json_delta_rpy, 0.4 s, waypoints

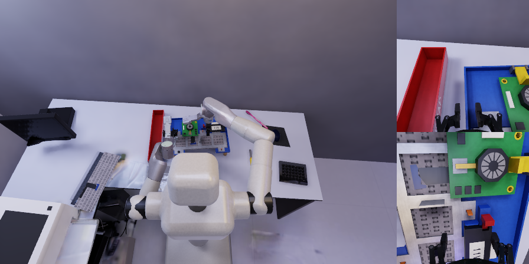R 532 -75 125, 14 0 -99, 99 3 14, 70. L 535 157 112, 83 3 -55, 4 -100 0, 25. Camera -182 1 1288, 51 -1 -86, -3 -100 0

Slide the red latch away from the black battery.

{"right": {"position": {"x": 0.0, "y": -1.3, "z": -16.0}, "rotation": {"roll": 0.1, "pitch": 0.2, "yaw": -0.1}}, "left": {"position": {"x": -1.7, "y": 1.4, "z": -25.7}, "rotation": {"roll": 0.0, "pitch": 0.7, "yaw": -0.5}, "grip": 0.00}}
